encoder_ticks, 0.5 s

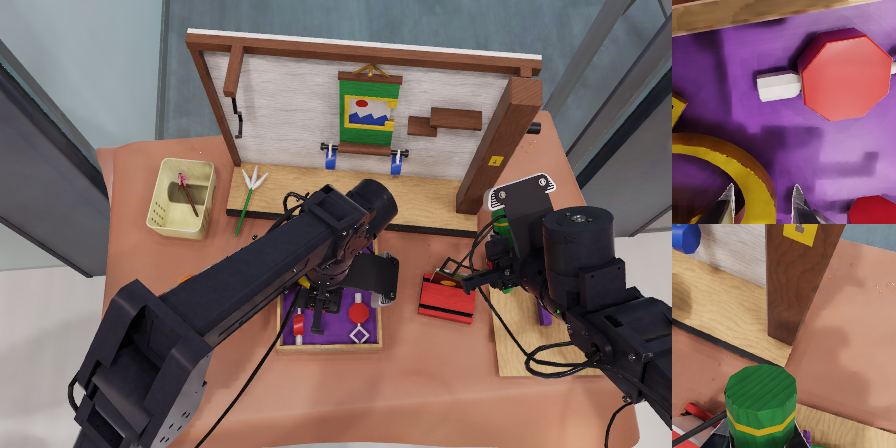R joints 15 77 44 -11 3 -3, 360 -219 151, 66 13 -74, 26 -96 7, 26. L joints -41 137 106 -61 -7 57, 341 24 23, 1 12 -99, -99 17 1, 27. Camera 126 -3 813, 37 0 -93, -3 -100 -1
2220,2927,2544,1924,2078,2011,26,1577,3602,3256,1351,1968,2699,27

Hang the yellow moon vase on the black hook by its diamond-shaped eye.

2220,2927,2544,1925,2078,2011,0,1577,3603,3251,1360,1968,2701,0
